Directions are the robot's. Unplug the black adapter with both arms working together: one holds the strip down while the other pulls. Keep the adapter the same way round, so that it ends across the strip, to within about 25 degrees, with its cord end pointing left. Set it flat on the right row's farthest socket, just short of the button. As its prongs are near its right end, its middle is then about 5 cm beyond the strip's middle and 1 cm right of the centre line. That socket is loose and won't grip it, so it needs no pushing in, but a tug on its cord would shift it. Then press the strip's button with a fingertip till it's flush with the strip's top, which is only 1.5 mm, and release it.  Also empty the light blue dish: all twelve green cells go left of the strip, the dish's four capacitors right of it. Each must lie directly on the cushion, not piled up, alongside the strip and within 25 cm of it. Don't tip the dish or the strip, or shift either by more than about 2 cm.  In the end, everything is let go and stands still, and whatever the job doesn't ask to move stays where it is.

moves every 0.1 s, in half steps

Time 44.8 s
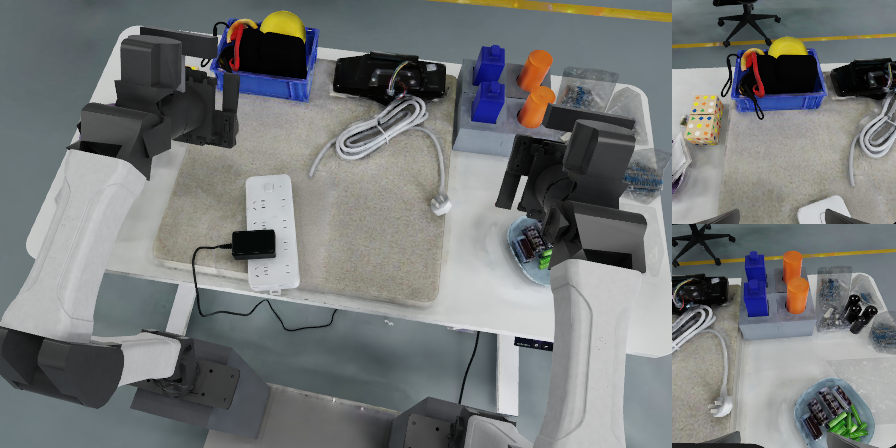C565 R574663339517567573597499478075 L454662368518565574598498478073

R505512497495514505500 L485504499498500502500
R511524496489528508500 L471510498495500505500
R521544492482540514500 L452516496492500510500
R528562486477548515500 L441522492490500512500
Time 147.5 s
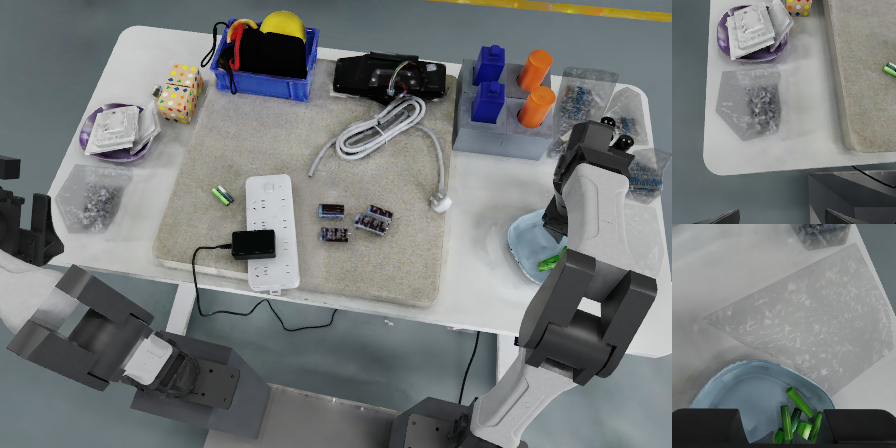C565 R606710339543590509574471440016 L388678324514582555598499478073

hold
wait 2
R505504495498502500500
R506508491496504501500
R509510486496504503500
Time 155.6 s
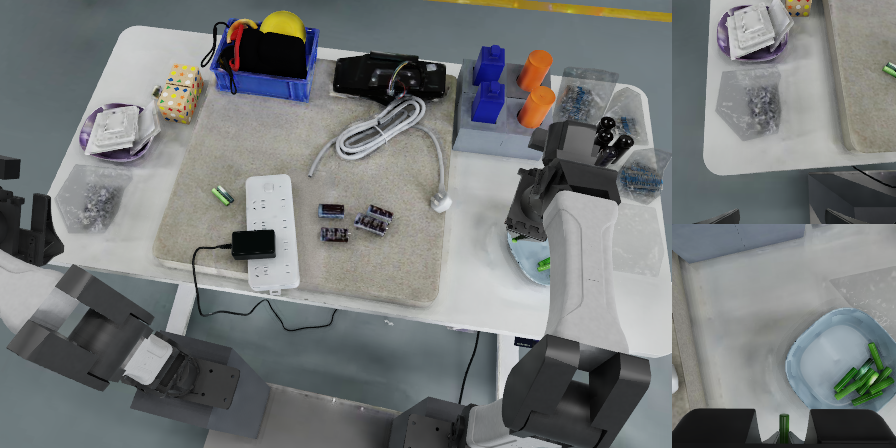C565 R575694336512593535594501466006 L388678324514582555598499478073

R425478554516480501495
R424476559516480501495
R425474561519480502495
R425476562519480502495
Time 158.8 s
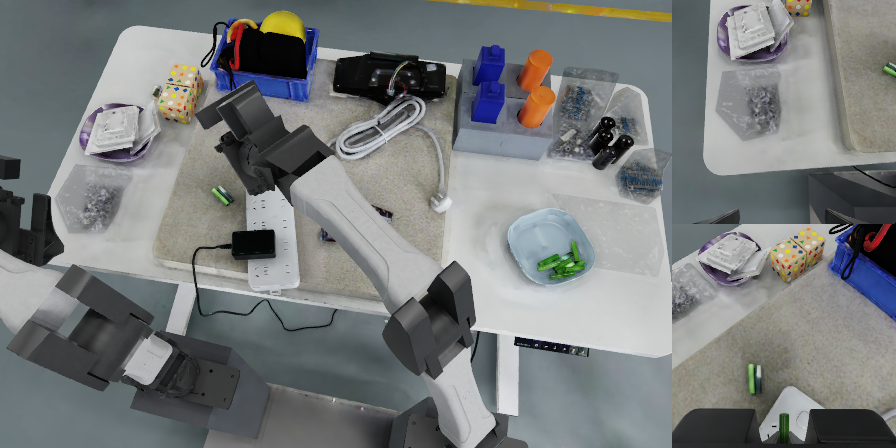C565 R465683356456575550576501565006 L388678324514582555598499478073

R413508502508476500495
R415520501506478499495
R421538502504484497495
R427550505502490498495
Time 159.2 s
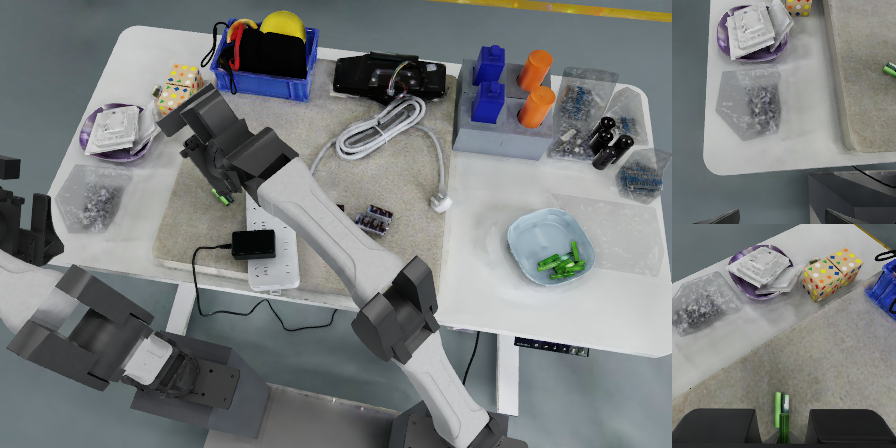C565 R452686357450573547569500573006 L388678324514582555598499478073

R443566502
R454568505
R467546507
R466540513505502503495
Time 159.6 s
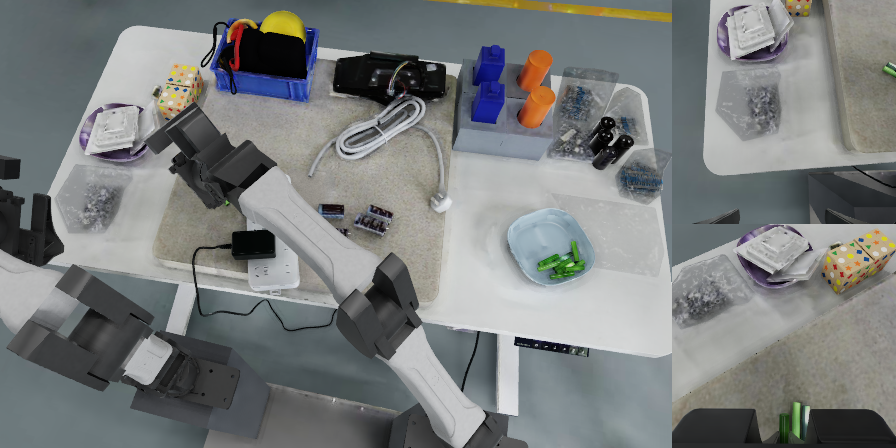C565 R446695356451575544566500575006 L388678324514582555598499478073

R466540515505502505495
R468544515505504503495
R474540512
R478538511
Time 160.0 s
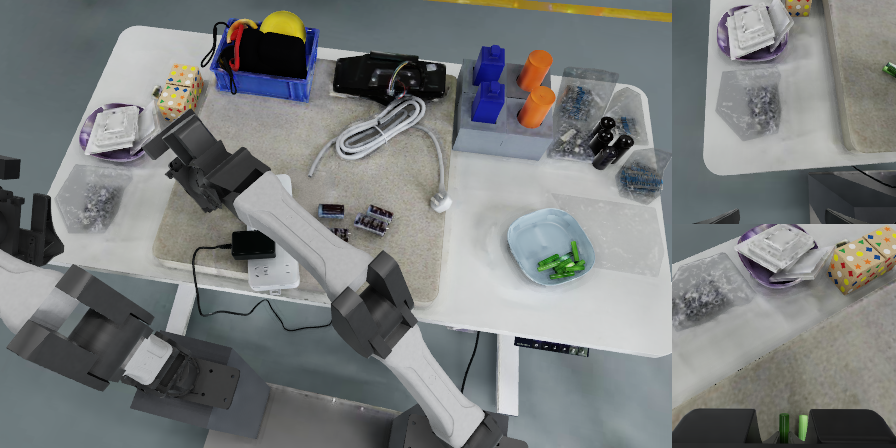C565 R444700357450575544566500575006 L388678324514582555598499478073

R480532510
R482528510505504503495
R484524511505504503495
R486526509
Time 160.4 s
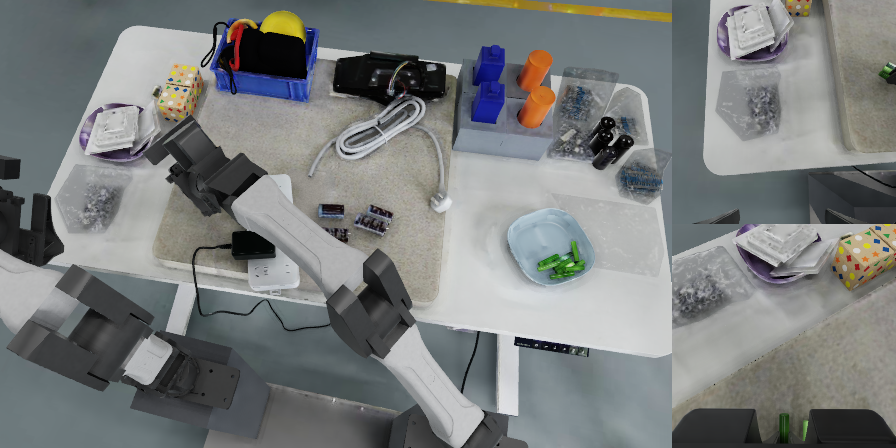C565 R443704357450575544566500575006 L388678324514582555598499478073

R486520509503504504495
R484518511505504503495
R486520509
R488520509
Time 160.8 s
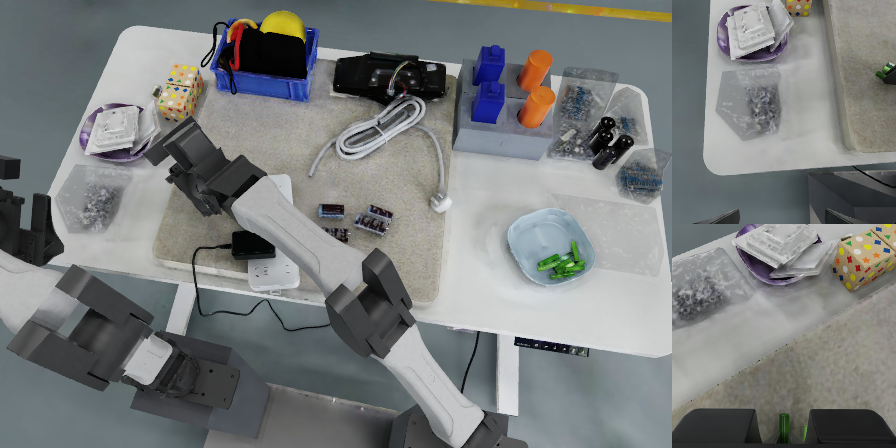C565 R442705357449574545566500575006 L388678324514582555598499478073

R489520506
R491516506502504502514
R491514506502504502510
R491514506502504500509
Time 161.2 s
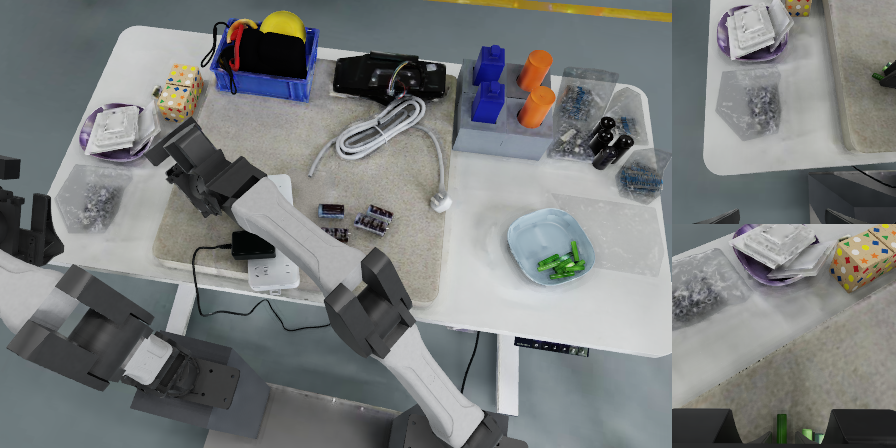C565 R442705358449573546567499575016 L388678324514582555598499478073

R492514502500502500495
R494514501
R494512501
R494514501
R494514501
R494514501
R495514503
R495512503
R495512503
R494512501
R494512501
R495512503
R495512503
R494512501
R495512503
R495514503
R495512503
R494512501
R495512503
R495512503
R495512503
R494512501
R495512503
R495512503
R494512501
R494512501
R494512501
R494512501
R492512502
R492512502
R494486501503502504500
R494462501506502507500
R504436499508502509500
R512410498508502509500
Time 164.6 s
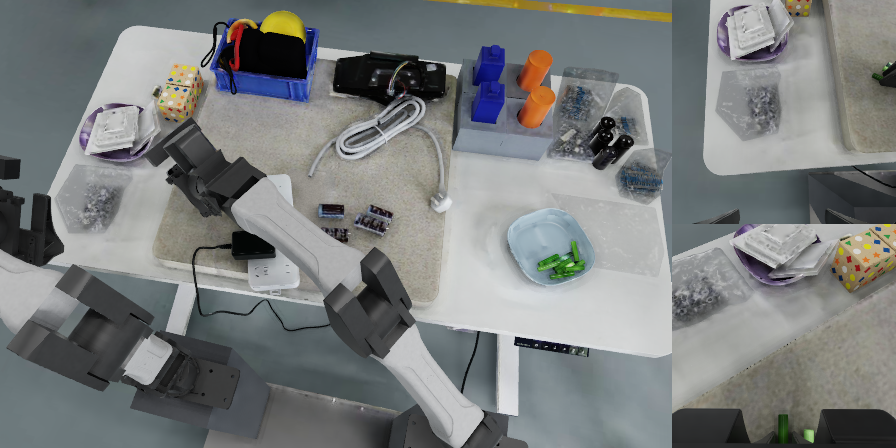C565 R442706358449573546567499575014 L388678324514582555598499478073

R530388496506502507500
R545370493505502505500
R561364489503502504500
R578370490502502502500
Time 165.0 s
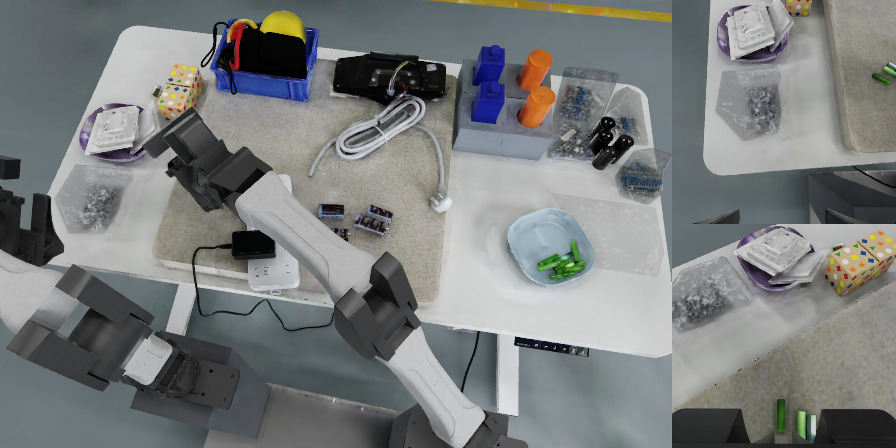C565 R446696356450574545567500574014 L388678324514582555598499478073

R594394491500512500500
R602418487498520500500
R605446482494530501500
R601464483492536502500
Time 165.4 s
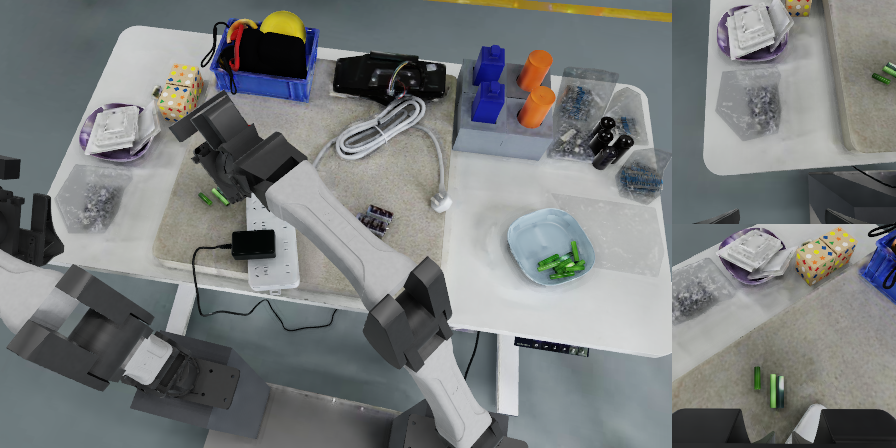C565 R460687354455576547573501568014 L388678324514582555598499478073

R598470492495542503500
R598470500497546505500
R598468502499548506500
R597462504502548508500
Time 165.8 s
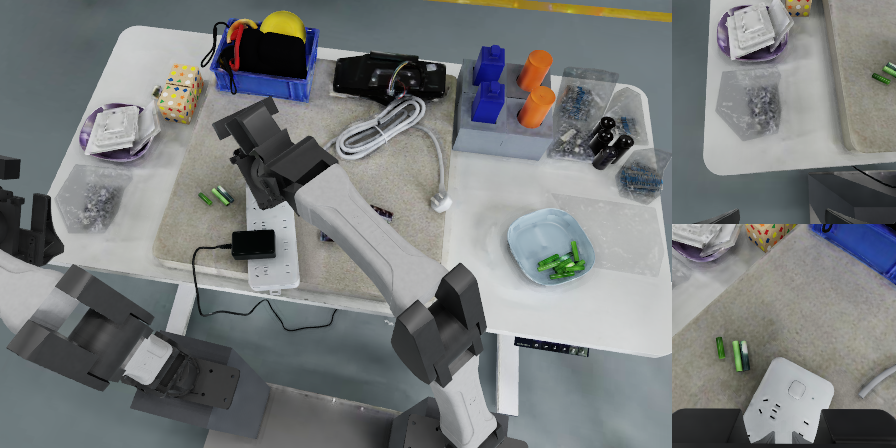C565 R475689351467581549585503552014 L388678324514582555598499478073

R595462503504548509500
R595462503504548507500
R596466501504548507500
R596468501501548506500
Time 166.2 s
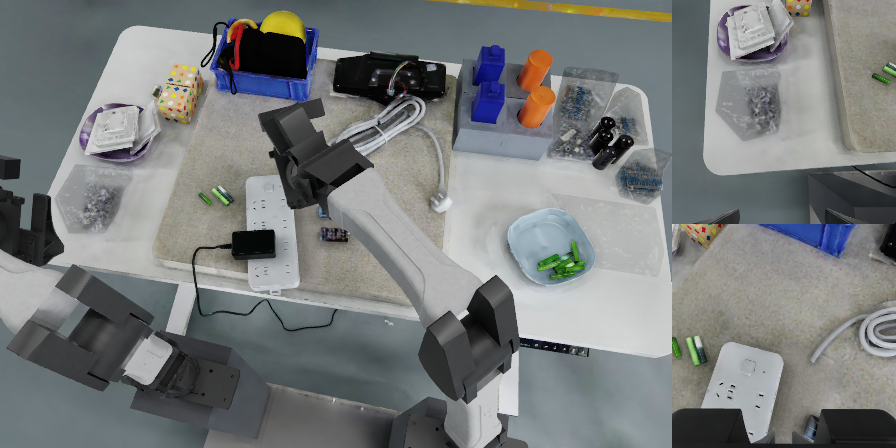C565 R489688351478582553595505532014 L388678324514582555598499478073

R599474496501548504500
R599476494499548504500
R602480489498548502500
R603480487496548503500
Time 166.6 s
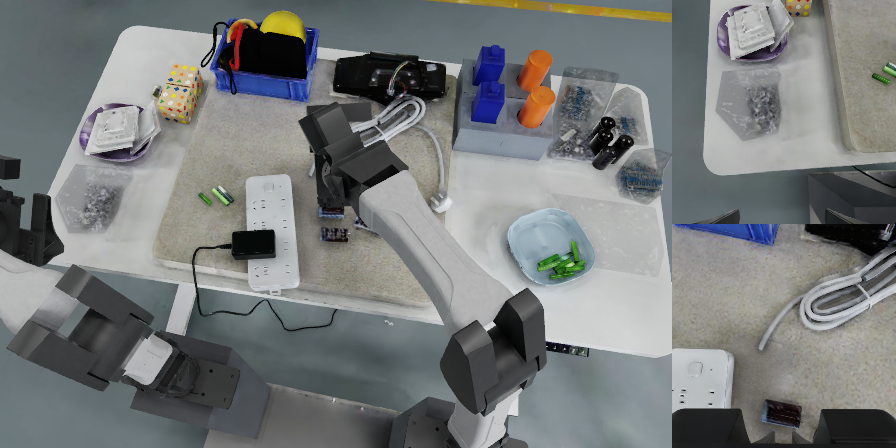C565 R503688350489583554599506510014 L388678324514582555598499478073

R605482486496548501512
R603482485496546501512
R602484481496546501506
R602484479494546501500
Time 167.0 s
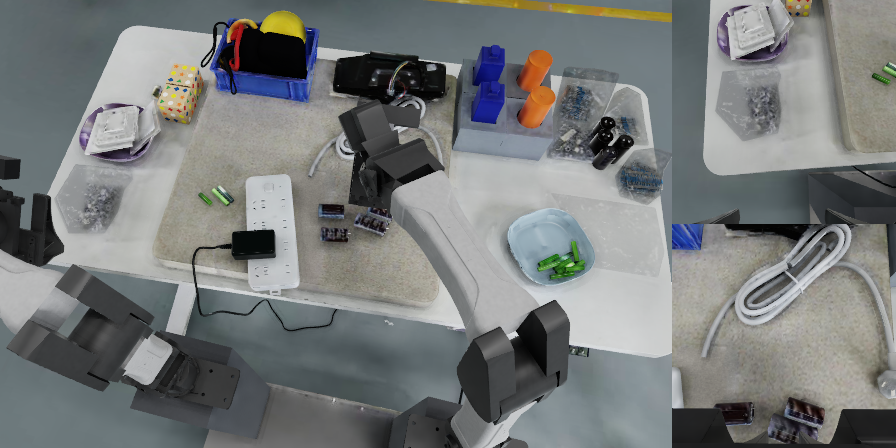C565 R518688349501586551599507487026 L388678324514582555598499478073

R602484479494546501500
R602486479496546499500
R601490477496544499500
R601490475494544499500
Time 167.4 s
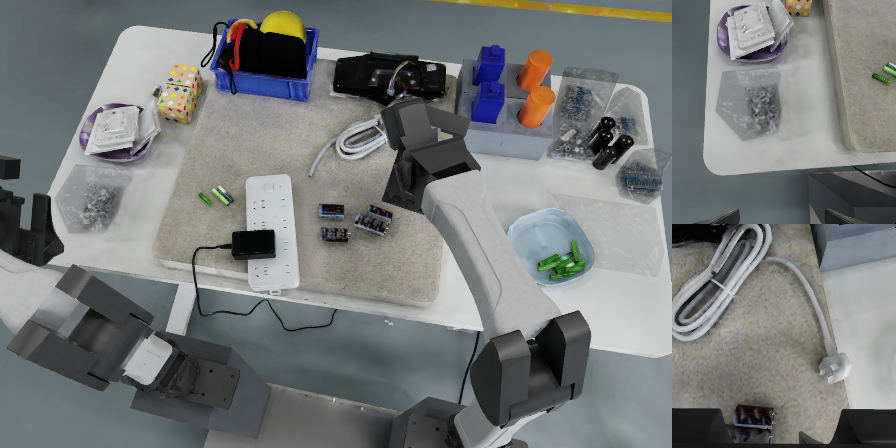C565 R533689348512588546594505465026 L388678324514582555598499478073

R599492477494544499500
R598494478496544499500
R595498476496544499500
R595498476496544499500
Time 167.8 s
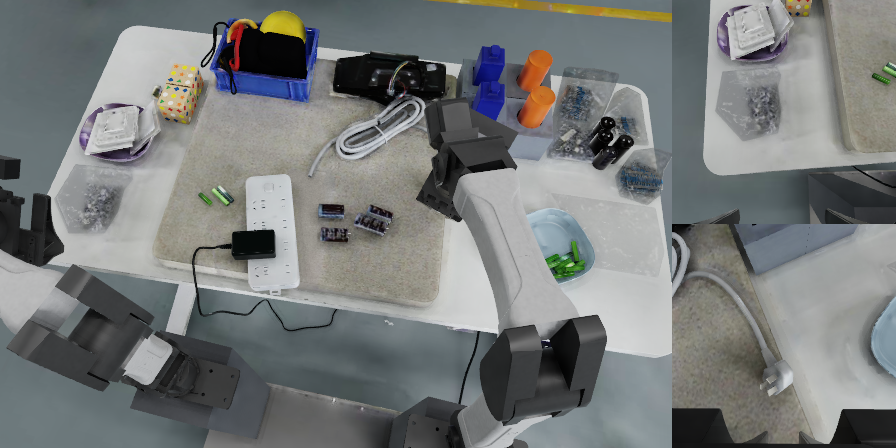C565 R548692346521590537584503445026 L388678324514582555598499478073

R596500478496544499500
R594502479495544497500
R591510477493544497500
R589516477491544498500
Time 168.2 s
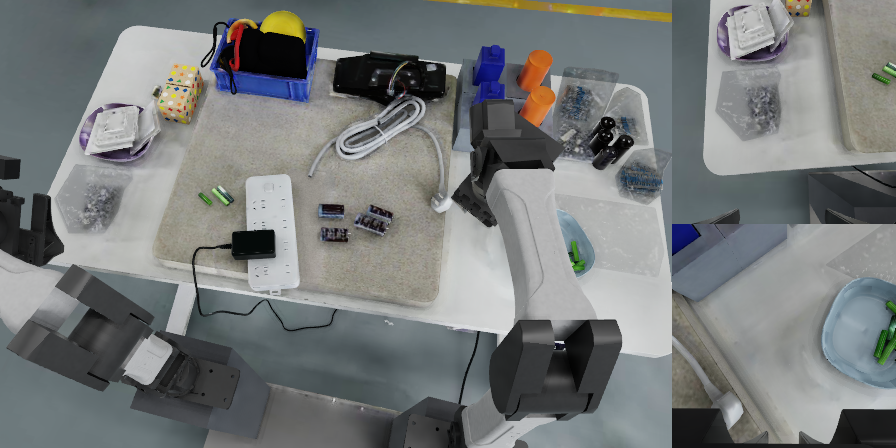C565 R562693344528591529569502428026 L388678324514582555598499478073

R590522479489544498500
R592528479487542499500
R590528479489542498500
R588524482491542498500
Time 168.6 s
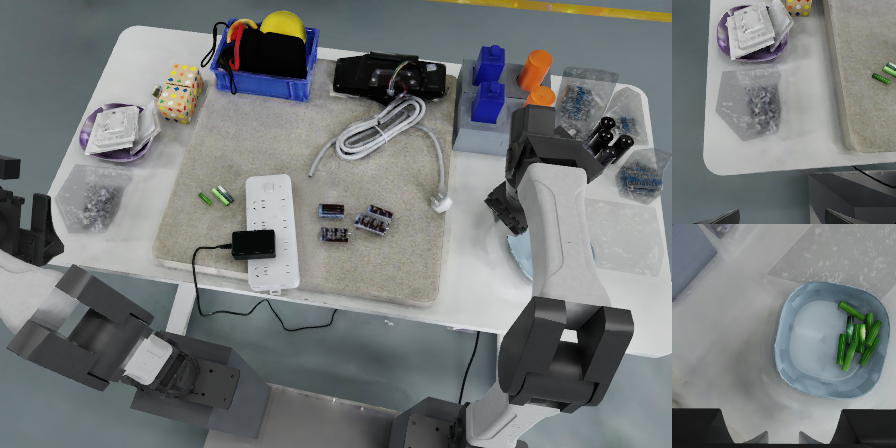C565 R576698341532593517552497415026 L388678324514582555598499478073

R586524482491542496500
R584528483491542496500
R559514490495530495500
R551510491501520496500
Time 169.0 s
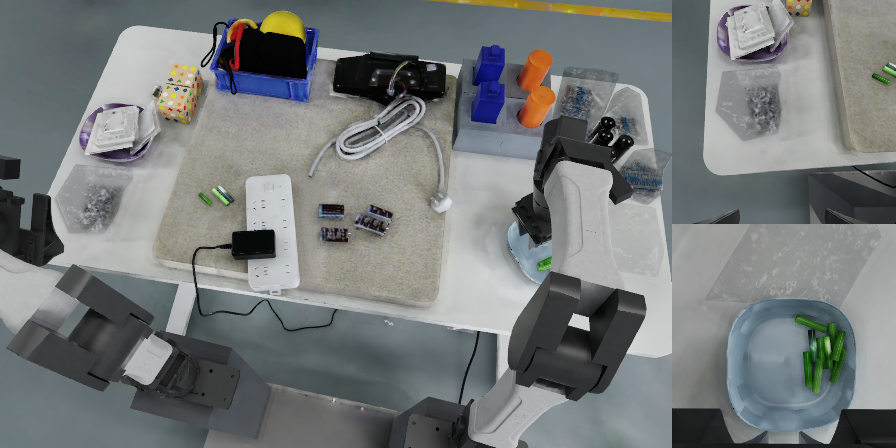C565 R587704337534594504535491407026 L388678324514582555598499478073

R548506494505510495500
R548510494505506495500
R542510493503504495500
R534508495
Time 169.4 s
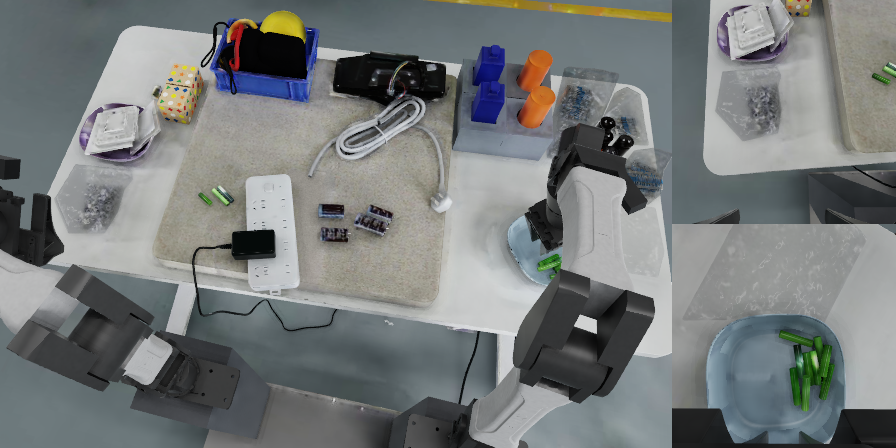C565 R592706336535594503531491405026 L388678324514582555598499478073

R528508498
R525510495
R525510495
R524506497
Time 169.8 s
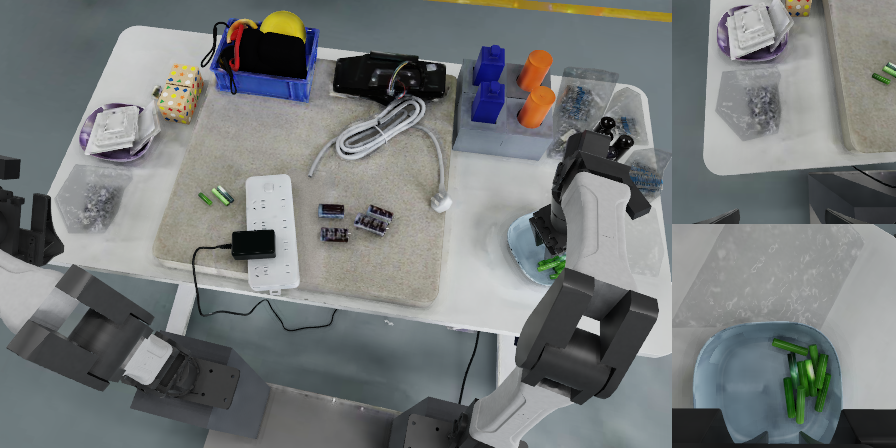C565 R595709335535594502531491405026 L388678324514582555598499478073

R522504499
R522504497
R520502498
R514498499
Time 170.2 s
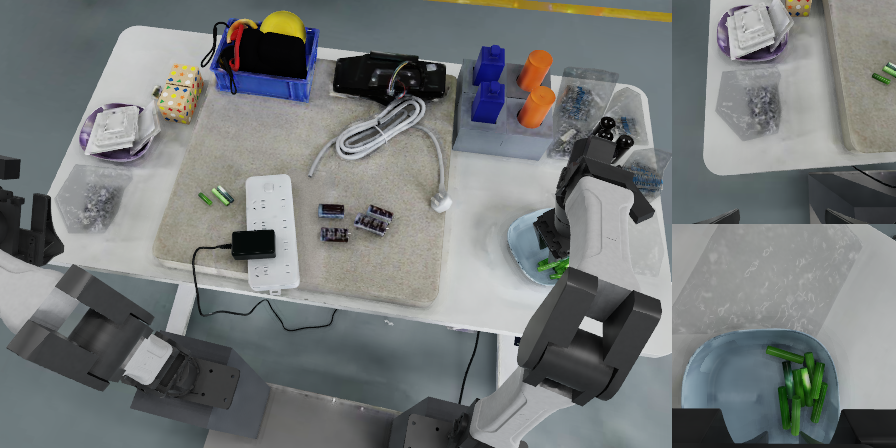C565 R597711334536593502531490405026 L388678324514582555598499478073

R511494502
R507494503
R507494503
R506492501
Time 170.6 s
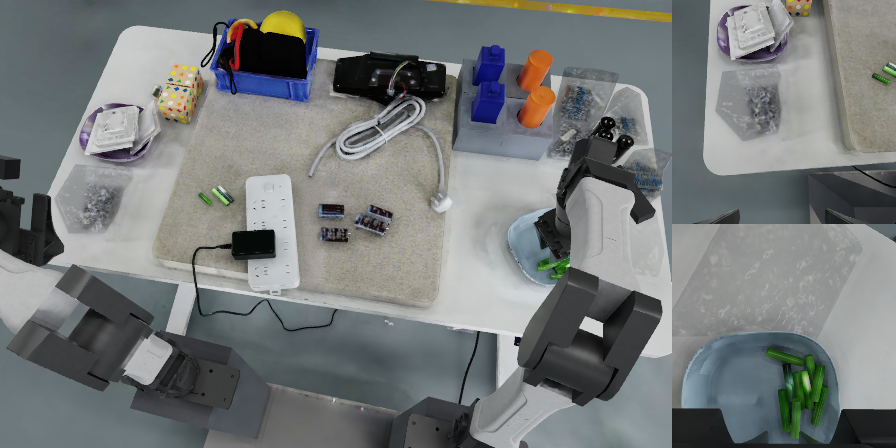C565 R597711334536593503531491405026 L388678324514582555598499478073

R506492501
R506492501
R506492501
R506492501
R506492501
R504492501
R500492502
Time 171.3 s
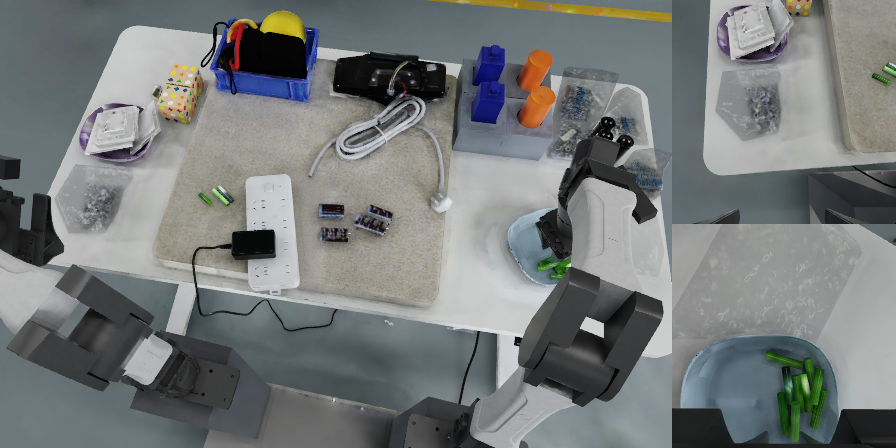C565 R598711334536593503532491406026 L388678324514582555598499478073

R500494502
R500494502
R500494502
R500494500
R500494500
R500494500
R498492500
R500492500
R500492500
R500492500
R500492500
R500492500
R500494500
R498496500
hold
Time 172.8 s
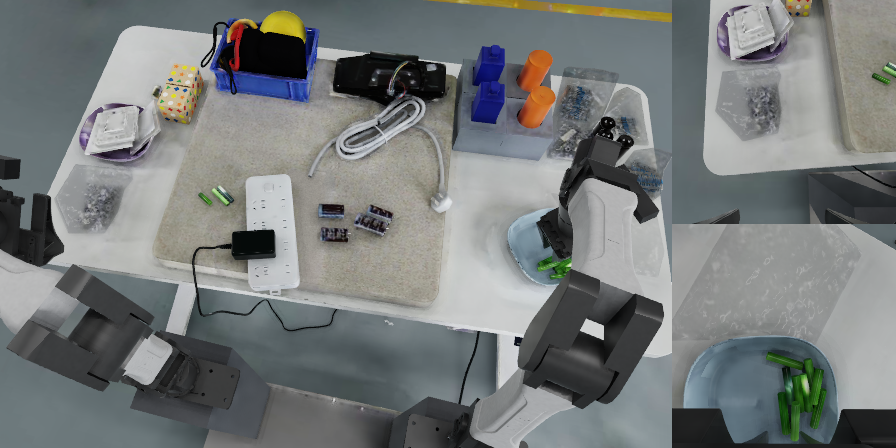C565 R598710334537593504532492405026 L388678324514582555598499478073

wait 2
R501504496
R502506489498502502500
R502506489
R503510493496502503500
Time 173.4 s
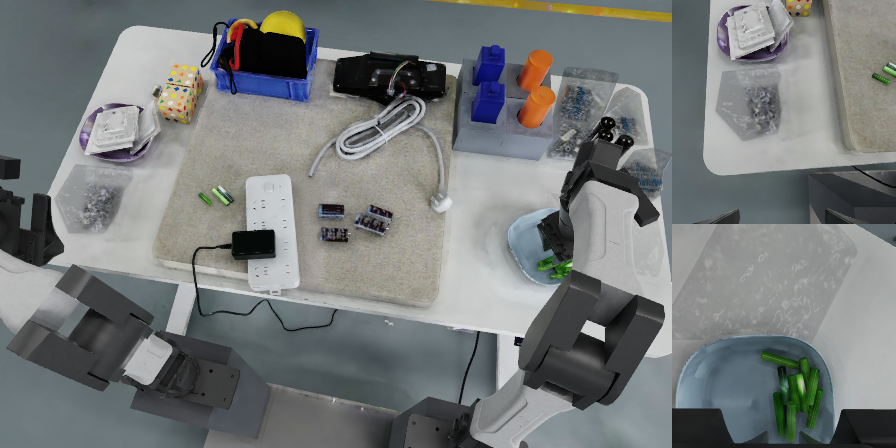C565 R599711333536593503531491405026 L388678324514582555598499478073

R500514498
R500516498495500503500
R500522498493500504500
R498526498491500504500
R497530496491500504500
R499534496489500504500
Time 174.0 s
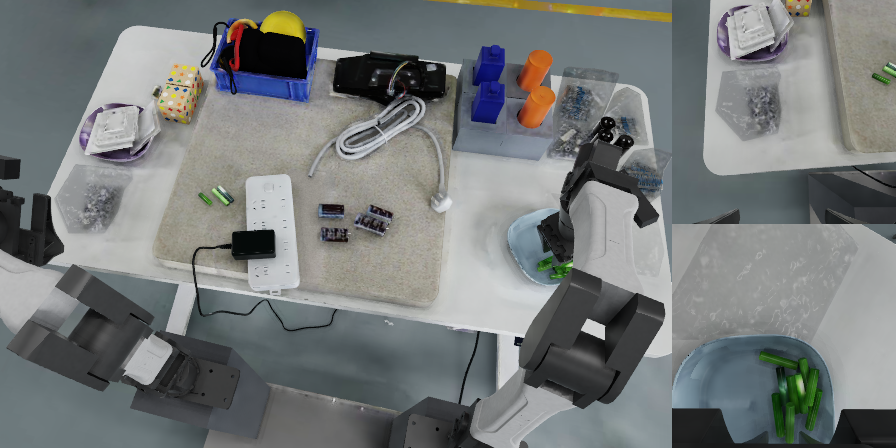C565 R599712333535593502531491405026 L388678324514582555598499478073

R497536496489500504500
R497538495487500505500
R497538495487500505500
R497538495487500505500
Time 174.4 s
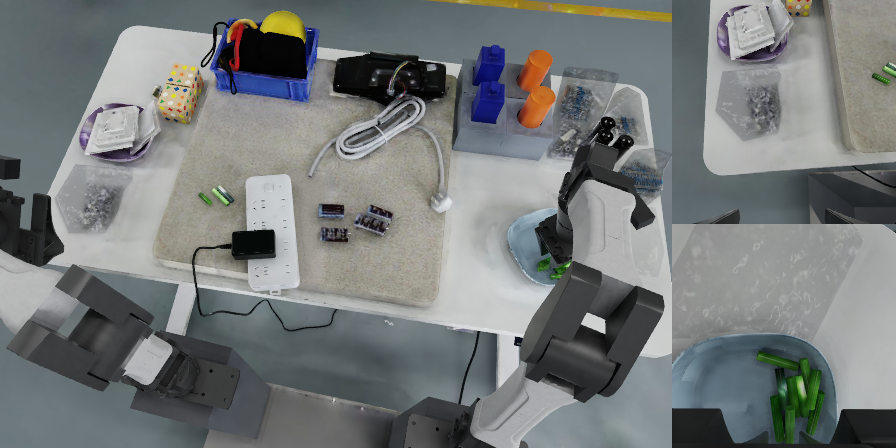C565 R598715332534594499531488406026 L388678324514582555598499478073

R497536495489500504500
R497536495489500504500
R497536495489500504500
R497538495489500504500
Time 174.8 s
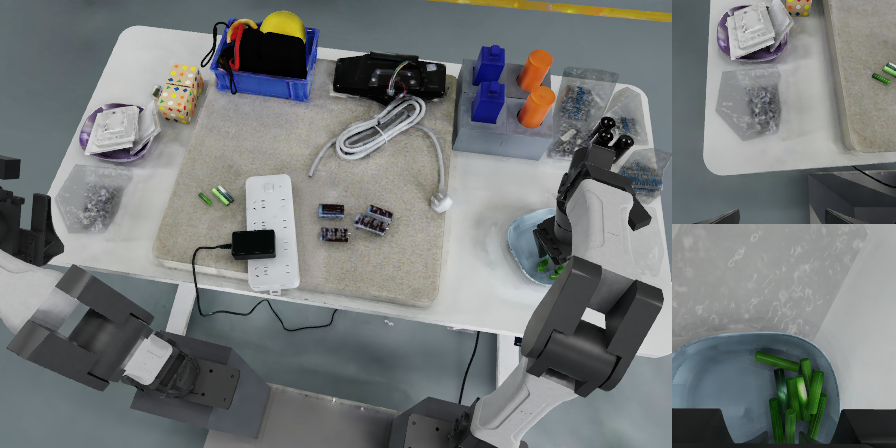C565 R598716332533594498531487406026 L388678324514582555598499478073

R497540495487500505500
R496540493487500505500
R496538493489500504500
R500500500500500500500
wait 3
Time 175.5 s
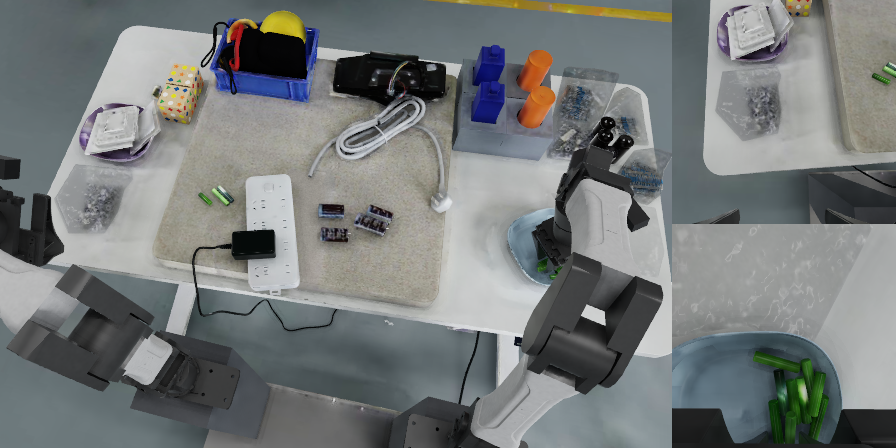C565 R598718332533594496531485406026 L388678324514582555598499478073

R500502500500500500474
R500502500500500500474
R500502498498500500486
R500502498498500500488
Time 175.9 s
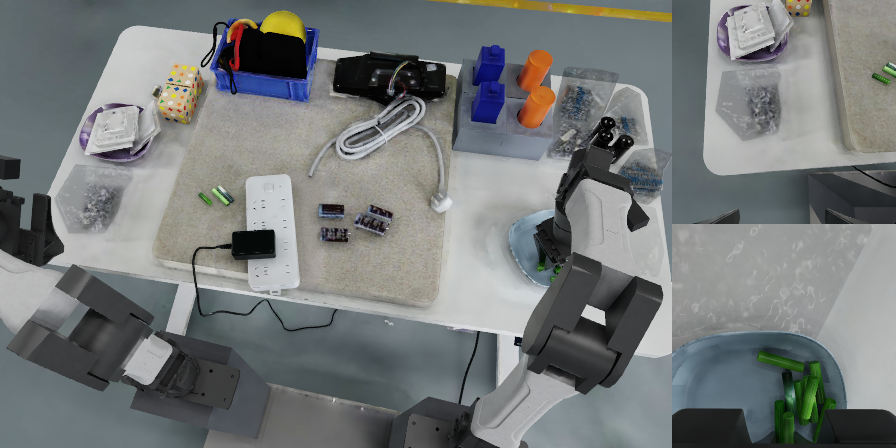C565 R598718332533594496531486406013 L388678324514582555598499478073

R500502498498500500488
R500502498498500500488
R502488500504500497490
R502472502511500496490
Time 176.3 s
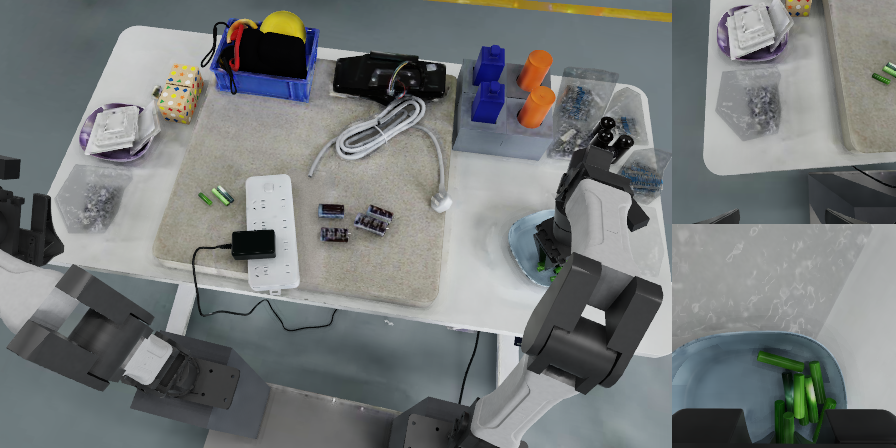C565 R598718332533594496531486406013 L388678324514582555598499478073

R501452504515500493490
R502436508520500490490
R494428509517494494490
R485428505514490497490
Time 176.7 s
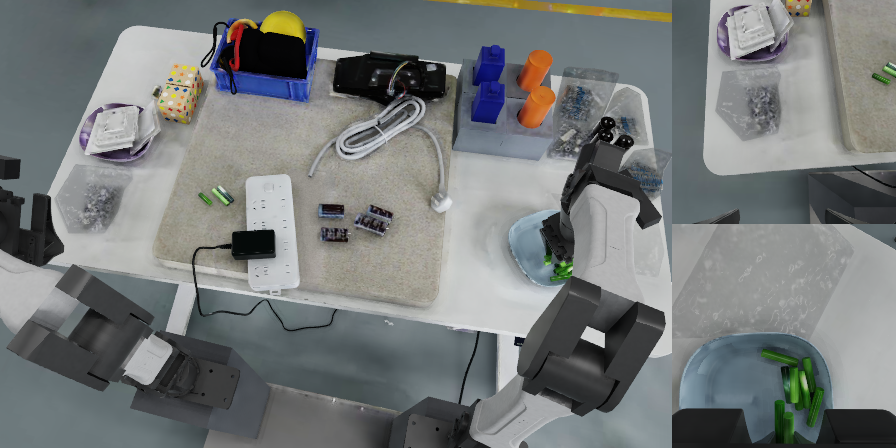C565 R598710332536593505531493405013 L388678324514582555598499478073

R472428502508484500490
R463424499507480503490
R457422501507476505490
R455426499505474505490
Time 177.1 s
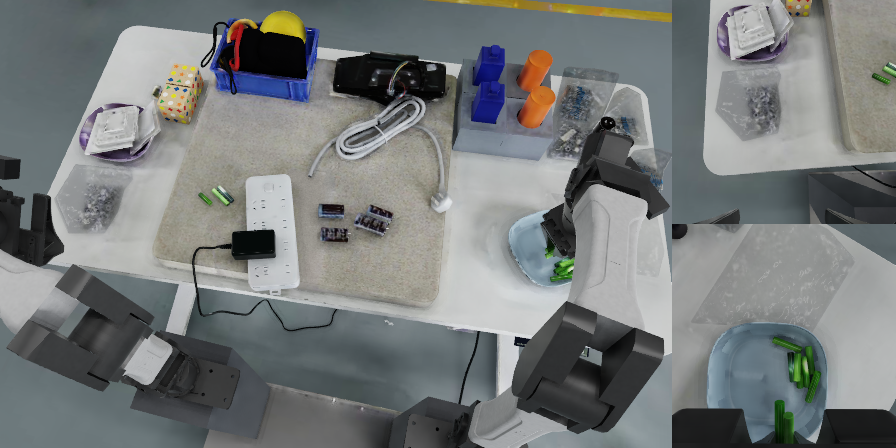C565 R594698332535593512539498408013 L388678324514582555598499478073

R467450499503480504490
R479472498501488504490
R487488499498494502490
R492492500
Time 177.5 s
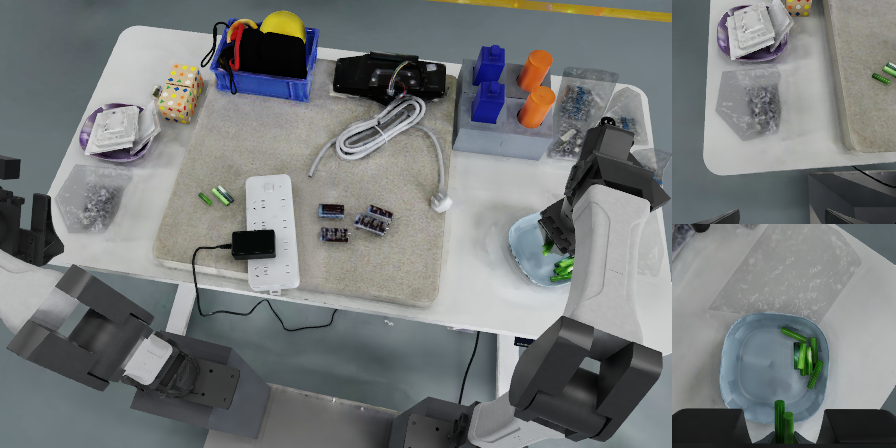C565 R592695331533593515544499410013 L388678324514582555598499478073

R495490503
R495490505
R495490505
R495490507
R495490507
R495490507
R495490507
R495490507
R495490507
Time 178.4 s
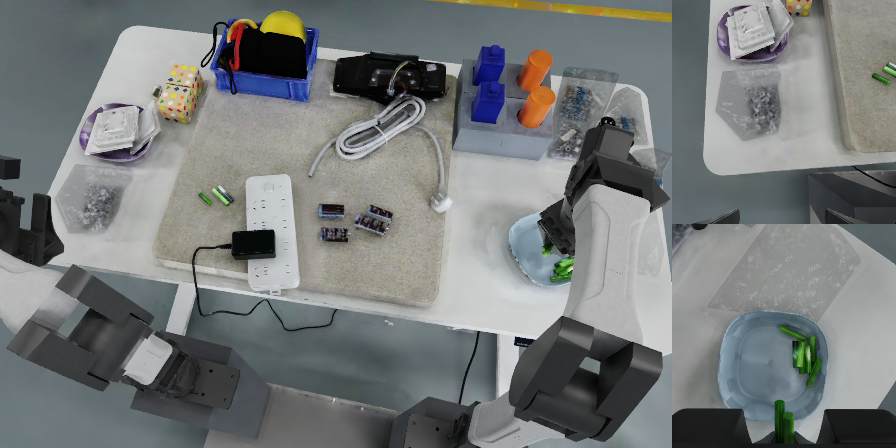C565 R591694331533593514544498410013 L388678324514582555598499478073

R495492507
R497494505
hold
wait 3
R476496513504488499490
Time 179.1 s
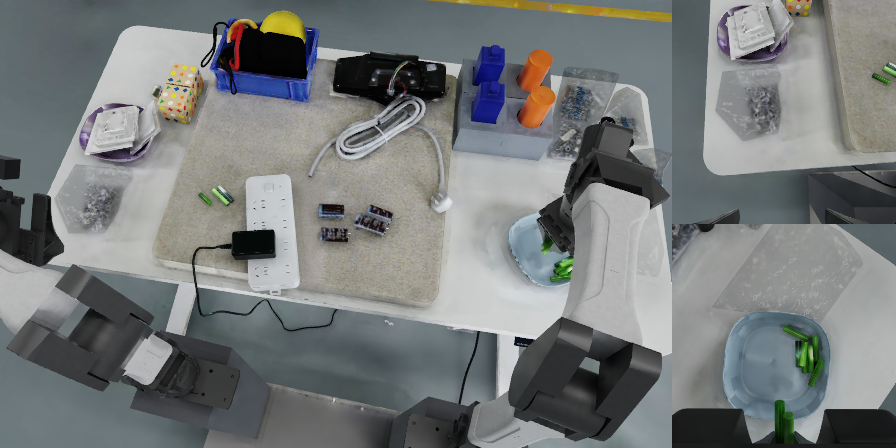C565 R591693331533593515545499411013 L388678324514582555598499478073

R452494524506476501490
R430492535510466500490
R423490541512464500490
R423490542514464499490
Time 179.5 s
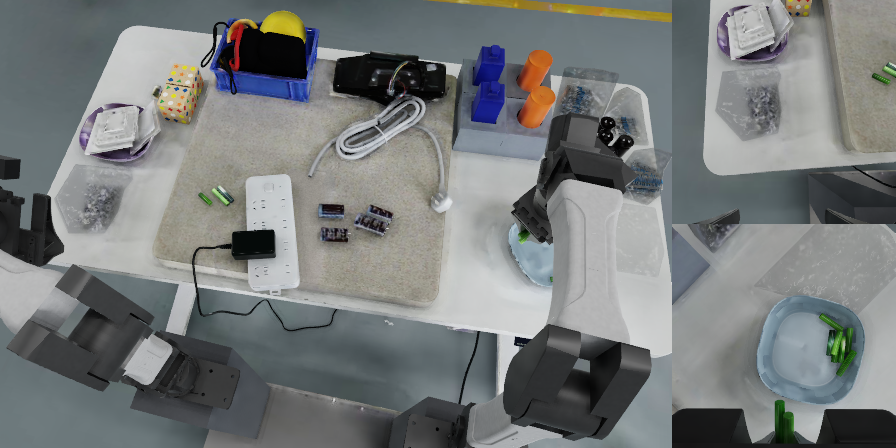C565 R579692337529593524560502420013 L388678324514582555598499478073

R425494542512466498490
R425494542512466498490
R425492542514466499490
R425490544514464499490
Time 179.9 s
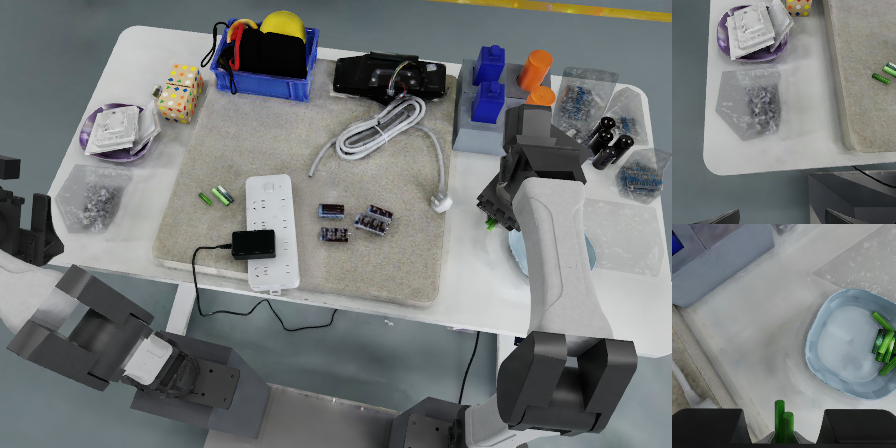C565 R566691342523591533575505434013 L388678324514582555598499478073

R426488546516464499490
R424484548516464499490
R423482551516464499490
R421480543516466499490
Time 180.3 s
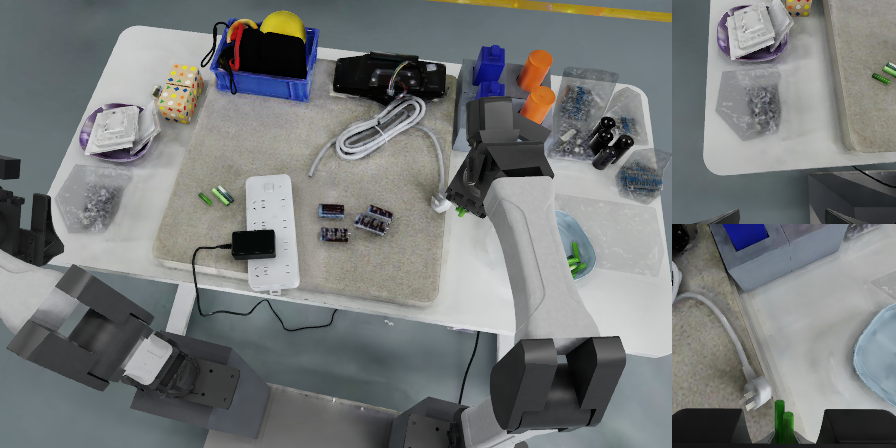C565 R553687347516589544586509450013 L388678324514582555598499478073

R419486533514466499490
R417496523510464500490
R416498517510464498490
R414498518512464500490
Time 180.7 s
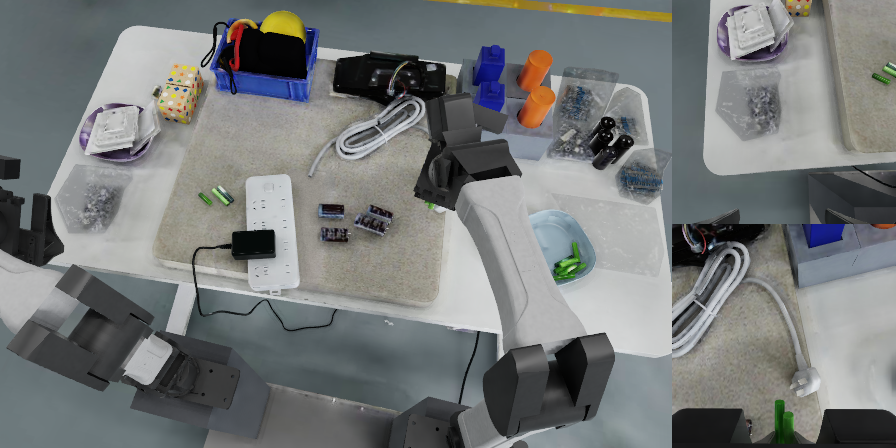C565 R539685349507586550594510469013 L388678324514582555598499478073

R412498518512464500490
R412498518512464500490
R412498518512466500490
R410500521514466499490
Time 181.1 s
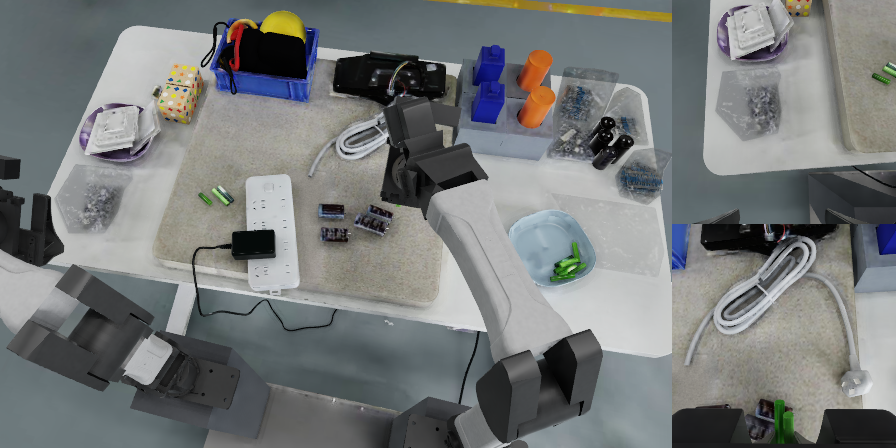C565 R525684349497583555599511489013 L388678324514582555598499478073

R409502523514464499490
R408504521512464500490
R408504521512464500490
R406502521512464500490
